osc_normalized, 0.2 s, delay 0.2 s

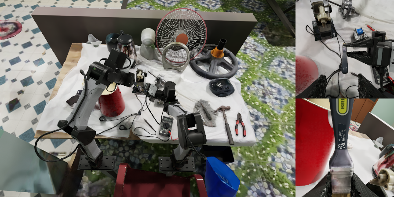R 380 -16 221, 41 90 -14, 85 -33 41, 21. L 332 40 368, 51 -34 -79, -41 -90 13, 38. Camera -183 -42 996, 54 -1 -84, 1 -100 2

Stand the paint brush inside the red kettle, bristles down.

[0.000, 0.000, 0.000, 0.000, 0.000, 0.000, 1.00, 0.022, -0.020, -0.055, 0.005, -0.001, -0.004, 0.22]
